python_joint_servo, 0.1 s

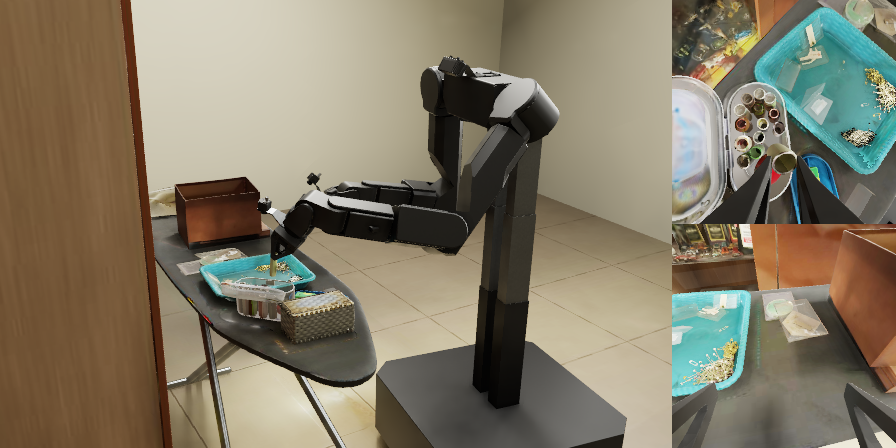R joints 3 5 -2 -104 -6 -1 32, 449 -239 107, 93 -2 -36, -3 -100 -2, 99. L joints 46 -12 -21 61 38 -28 -71, 606 107 153, 37 -46 -81, -67 -73 11, 19. Camera 1033 1686 823, -32 -88 -34, -94 34 0
right.servo_j([0.057, 0.080, -0.038, -1.818, -0.098, -0.015, 0.556])
right.gripper.move(0.099)
left.servo_j([0.797, -0.212, -0.374, 1.062, 0.658, -0.485, -1.241])
left.gripper.move(0.019)

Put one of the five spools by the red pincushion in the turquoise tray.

left.servo_j([0.766, -0.185, -0.371, 1.169, 0.641, -0.405, -1.253])
left.gripper.move(0.014)
